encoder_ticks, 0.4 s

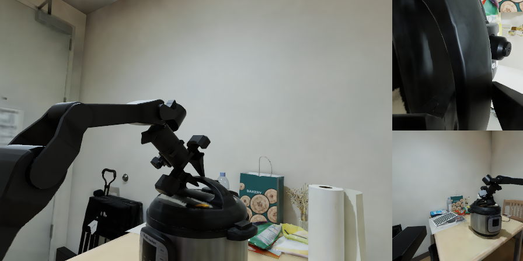R joints -3 114 126 -56 17 -73, 520 -78 312, 67 -33 -67, 59 -31 75, 22. Camera -29 -283 401, 93 37 8, 36 -93 4
2017,3349,3479,1414,2246,1218,22

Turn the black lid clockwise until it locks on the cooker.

2012,3354,3503,1395,2232,1214,52
